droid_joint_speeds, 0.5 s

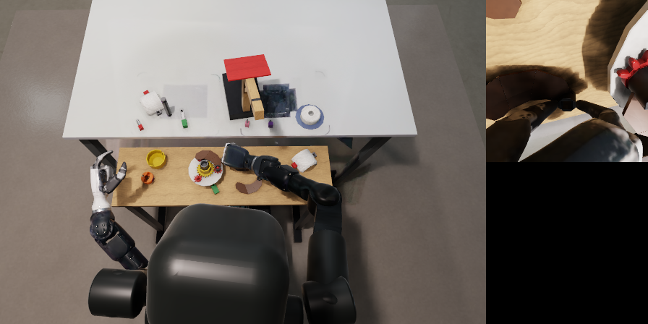R joints -53 -16 78 36 -67 -8 -12, 489 20 -71, 45 12 -89, 9 98 18, 18, tips -1 92 167, 6 135 172, -6 102 117, -26 105 118, -44 107 116. L joints -4 3 48 -12 0 4 -32, 385 370 144, 78 -59 22, 57 81 14, 47, tips -6 73 182, -5 140 187, 9 98 122, 27 101 123, 45 104 119. Camera 12 -37 1085, 37 1 -93, 4 -100 0

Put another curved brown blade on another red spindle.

[-0.08, -0.15, -0.21, -0.58, 0.38, 0.09, 0.71, 1.00, 0.000, 0.000, 0.000, 0.000, 0.000, 0.000, 0.000, 0.000, 0.000, 0.000, 0.000, 0.000, 0.000, 0.000, 0.000, 0.00, 0.00, 0.00, 0.00, 0.00, 0.00, 0.00, 0.44, 0.000, 0.000, 0.000, 0.000, 0.000, 0.000, 0.000, 0.000, 0.000, 0.000, 0.000, 0.000, 0.000, 0.000, 0.000]
